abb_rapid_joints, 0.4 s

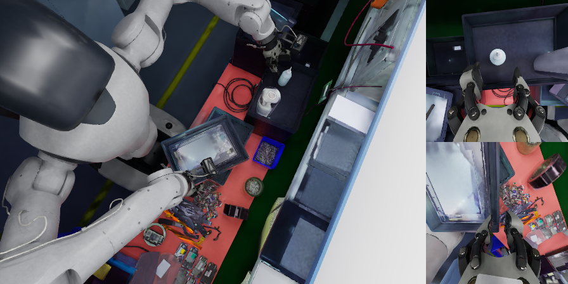R joints 51 -70 -48 -122 41 17 29, 337 -41 238, 19 25 -95, 80 -60 0, 26. L joints 137 -16 -146 -105 7 1 -51, 420 530 293, 64 0 -77, 0 -100 0, 64. Camera 417 -51 1098, -11 21 -97, 88 47 0
T_ROB_R: MoveAbsJ [51.1,-70.4,-48.1,-121.7,40.7,16.9,28.8], vmax, fine, tool0;
T_ROB_R: g_MoveTo 25.5;
T_ROB_L: MoveAbsJ [136.9,-16.2,-146.1,-105.2,7.5,0.8,-51.4], vmax, fine, tool0;
T_ROB_L: g_MoveTo 63.6;

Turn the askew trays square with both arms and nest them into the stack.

T_ROB_R: g_MoveTo 26.5;
T_ROB_L: MoveAbsJ [136.5,-17.8,-148.1,-106.5,7.9,0.4,-53.4], vmax, fine, tool0;
T_ROB_L: g_MoveTo 64.4;
